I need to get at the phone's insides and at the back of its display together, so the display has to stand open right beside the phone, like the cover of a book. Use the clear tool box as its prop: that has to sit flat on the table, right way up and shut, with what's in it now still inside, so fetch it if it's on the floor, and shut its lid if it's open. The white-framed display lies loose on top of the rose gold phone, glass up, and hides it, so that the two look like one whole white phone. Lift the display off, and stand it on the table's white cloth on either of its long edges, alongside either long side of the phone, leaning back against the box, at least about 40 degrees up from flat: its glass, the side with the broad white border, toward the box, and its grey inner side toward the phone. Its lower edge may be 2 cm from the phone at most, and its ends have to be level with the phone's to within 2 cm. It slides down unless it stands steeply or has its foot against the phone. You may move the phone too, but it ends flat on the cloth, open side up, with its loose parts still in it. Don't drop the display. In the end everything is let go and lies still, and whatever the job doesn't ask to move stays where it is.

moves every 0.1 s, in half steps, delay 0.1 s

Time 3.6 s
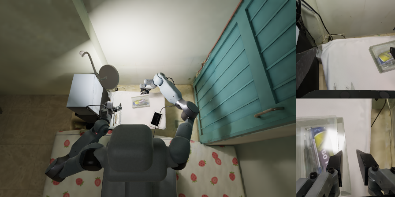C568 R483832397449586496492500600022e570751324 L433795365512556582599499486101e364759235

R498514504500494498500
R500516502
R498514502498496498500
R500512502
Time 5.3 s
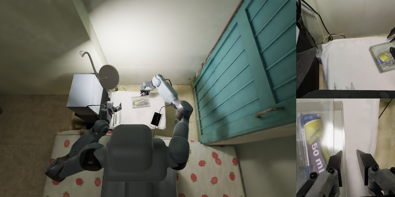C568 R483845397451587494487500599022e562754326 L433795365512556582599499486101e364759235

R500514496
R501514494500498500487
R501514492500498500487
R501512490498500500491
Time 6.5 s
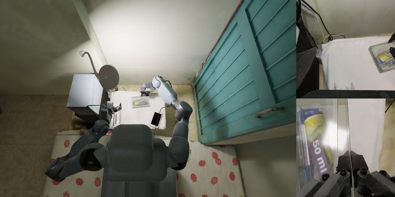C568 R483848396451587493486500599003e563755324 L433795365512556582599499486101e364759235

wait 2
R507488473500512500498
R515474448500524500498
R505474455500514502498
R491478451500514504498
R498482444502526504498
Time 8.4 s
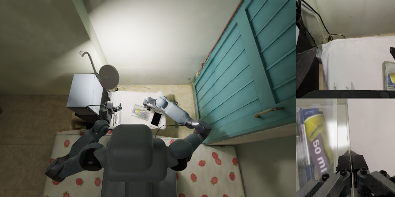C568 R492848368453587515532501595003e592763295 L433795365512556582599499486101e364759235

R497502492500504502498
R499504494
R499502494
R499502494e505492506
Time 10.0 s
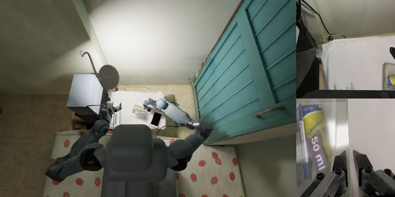C568 R492849366453587516533501594011e593762295 L433795365512556582599499486101e364759235

R497492510
R499492510
R497492510
R499494508
R499494508
R498496504
R498498504
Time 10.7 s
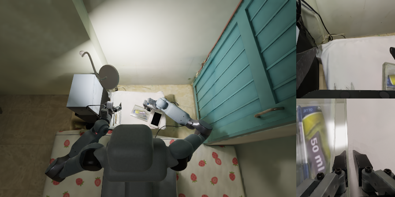C568 R492849367453587516533501594011e593762295 L433795365512556582599499486101e364759235

hold
hold
R502470500
R500438500
R508434499502506498500e541390560
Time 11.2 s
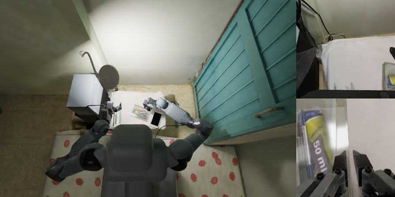C568 R491845367452586516535502594011e595758297 L433795365512556582599499486101e364759235

R511450489502512496500e533398549
R522478476497520494511
R521488472496528496511
R525498467496532496516
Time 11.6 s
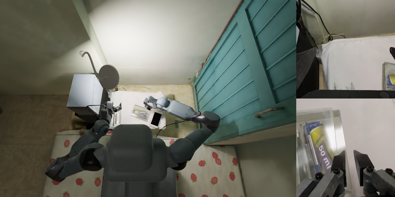C568 R494836367456587522547501588017e601742304 L433795365512556582599499486101e364759235

R524498465496534496511
R522500463494534499515
R522502461494534499510
R522498465496536498514e510502485
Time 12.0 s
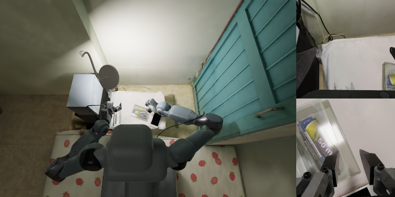C568 R500835362465589530568502573034e605740301 L433795365512556582599499486101e364759235

R518496466496536498510e507494493
R523498467496534498514
R523498469496536498510
R522502465494536499514
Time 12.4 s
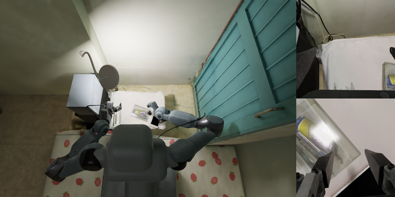C568 R506835357475590536586503551050e606741298 L433795365512556582599499486101e364759235

R519498468494536499510e498506498
R519498468496536498515e496508500
R519498470496534498510
R518500466494536501515
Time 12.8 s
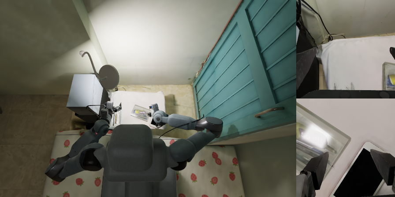C568 R511834352487591539597503526066e605744297 L433795365512556582599499486101e364759235

R519498470496536500510
R519502468496536498515
R519506468494536499510
R515510470494534501510
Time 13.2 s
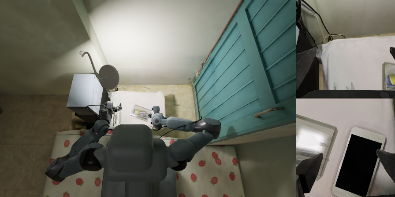C568 R517834347499592538600502499083e604748296 L433795365512556582599499486101e364759235

R514512476496532500505
R510512481496522498500
R506514485496516498500
R507514491498514500500
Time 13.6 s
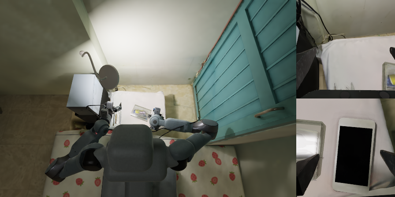C568 R519836343507593536598501479089e601751296 L433795365512556582599499486101e364759235

R505514489498512500500e495496513
R505514491498512498500e494492517
R505514493498510498500
R507514493498510500500
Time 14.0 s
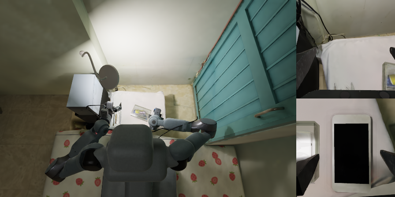C568 R520838342510594534595501470089e600752298 L433795365512556582599499486101e364759235

R505510493498506500500
R501506494e497492512
R500504496e497492512
hold
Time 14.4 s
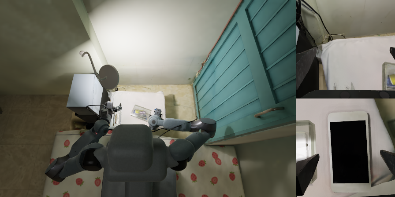C568 R521840341511594533594501466089e599752298 L433795365512556582599499486101e364759235

hold
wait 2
R502518498
R502532496500502498500
R505536493
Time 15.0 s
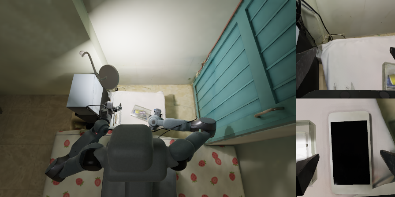C568 R521841341511594533594501466089e599752299 L433795365512556582599499486101e364759235

R504528496
R504522498e497492510
R502516498e498488516
R502512502
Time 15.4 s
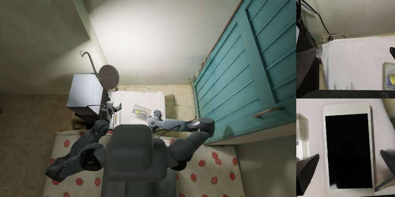C568 R522847340512594532594500466089e598753299 L433795365512556582599499486101e364759235

R502512502
R502512500
R502514498
R500514498e497492512
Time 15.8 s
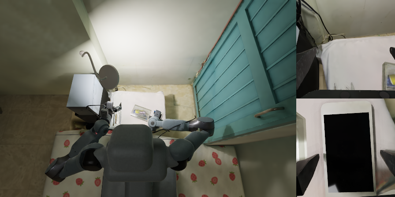C568 R522849340512594533594500466089e597752301 L433795365512556582599499486101e364759235

R500508500e498490514
hold
hold
hold
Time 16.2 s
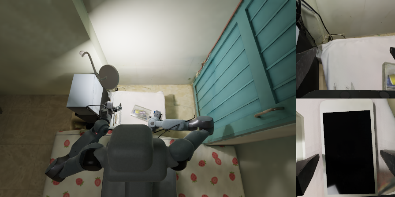C568 R522850340512594533594500466089e597752302 L433795365512556582599499486101e364759235

hold
R500502500500502500494
R500502500500502500494
R500502498500500500488
R502502498500500500488
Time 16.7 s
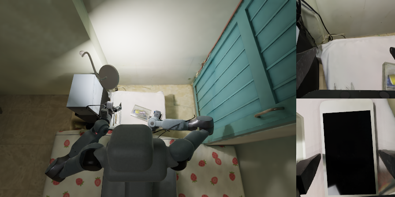C568 R522851340512594533594500465084e597752302 L433795365512556582599499486101e364759235

R502502498500500500488
R502500500500500500488
R502500500500500500494
R502502500500500500494
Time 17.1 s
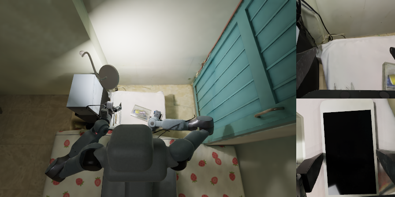C568 R522851340512594533594500465078e597752302 L433795365512556582599499486101e364759235

R500502500500500500494
R500500498500500500504
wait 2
R500478500 L529504493494510499489
R500456500 L559508486485520496489
R494448505 L563504487487520495492e476486555
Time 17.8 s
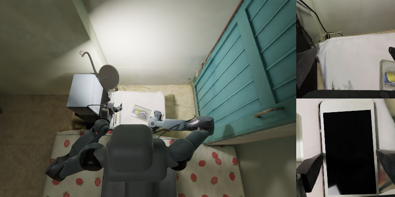C568 R522849339513594532594499465078e598751302 L437796363516559579598498481096e364759237

R491454507509498505500 L561500489487520495488e473480565
R491462507513496509500 L567506485486522498489
R492470503511496509500e520472498 L559504488488520497492
R490474501515496510500e519474494 L563506487485520496487e491494561
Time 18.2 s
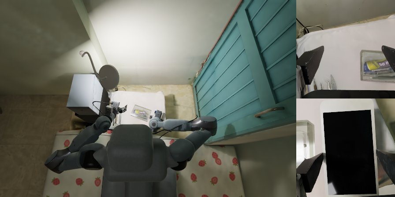C568 R521841341509592537594505466078e601747301 L450797360529566569594492468082e361758248

R489474507519494512500 L567506487485522496489e477472585
R490480501515494510500 L555504490490520497492
R490484499517494512500 L557506488488520497488
R488484501522492516500 L567510485483522496489e490464594
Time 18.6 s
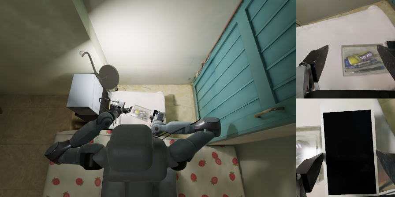C568 R520836342500587549594516471078e605744298 L463799357541571557588485455070e360756261

R491490495517494512500 L555508492488520497492e491462587
R492488497519494512500 L553508492488520497487
R486486501524492516500 L563510485484522498489
R494492497517494512500 L559506490488520497492e509466584
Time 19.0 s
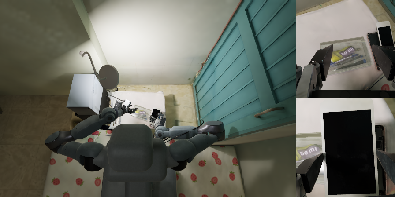C568 R517833343489578562593530480078e609743291 L476800353551575542580476445055e359750277

R494492497517494512500e517508452 L557508490488520497487
R490486505524494514500e516510446 L565510485483522496489
R498492500519496512500 L559508490486520498492e523462580
R494492503517496512500 L549508493488518499488e524458576
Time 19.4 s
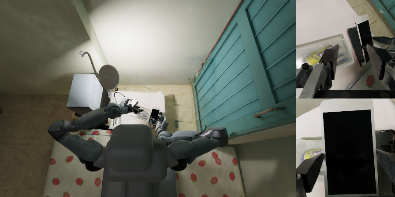C568 R515831343479566572591541490078e612743283 L490802350559577525570467437041e362745293

R494490505517496512500 L549508491490518497489
R496494500515496510500e506510459 L546508493490516497492
R500496502513496507500e505512457 L536510494492512499500e526470552
R502500504506500503500 L516506500496506500500
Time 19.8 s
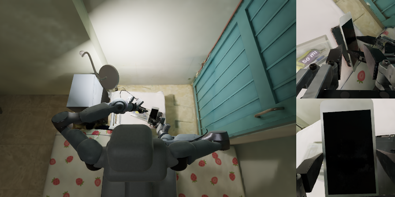C568 R513829343471555578587549498078e614744277 L500803347563577512561460432031e367739305

R497490508517496508500 L502504502
R487480509528492517500 Le500470516
R492490503528492517500e497524452 Le500460520
R494494503524494514500e494534426
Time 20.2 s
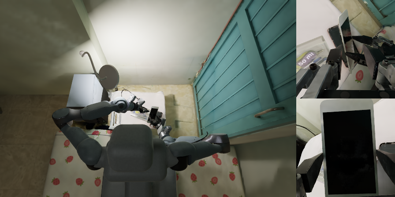C568 R511825344463541584582556509078e614746272 L501803347563577510560460431030e369734310

R499494506519496512500
R499492508519496512500 Le502460518
R499490508521496512500e482536426 Le502448522
R499492506519498512500
